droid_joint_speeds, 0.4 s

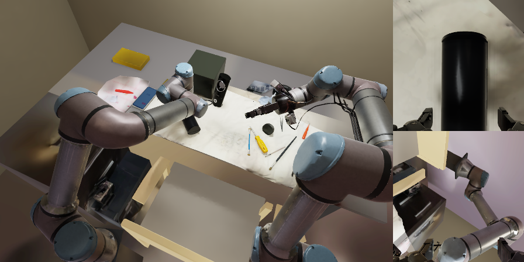R joints 75 -71 86 -37 -37 -103, 482 -155 325, -33 92 -23, -57 0 82, 87. L joints 58 -49 78 -120 -91 -59, 680 106 47, 1 -2 -100, -46 89 -2, 88. Camera -85 6 1045, 55 3 -83, 9 -100 2

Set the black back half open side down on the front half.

[0.00, 0.00, 0.00, 0.00, 0.00, 0.00, 0.00, 0.01, -0.13, -0.20, 0.33, 0.00, 0.01, 0.00]
